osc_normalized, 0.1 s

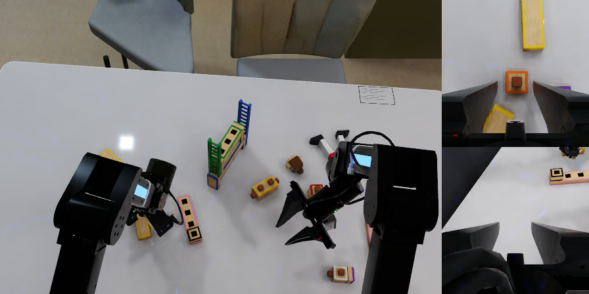R 306 -172 119, -35 70 -63, 94 31 -17, 46. L 437 182 25, 37 34 -87, 66 -75 -1, 50. Camera 6 -11 1023, 50 -2 -86, -4 -100 1

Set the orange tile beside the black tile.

[0.000, 0.000, 0.000, 0.000, 0.000, 0.000, -0.12, 0.002, 0.003, -0.016, 0.000, 0.000, 0.000, -0.21]
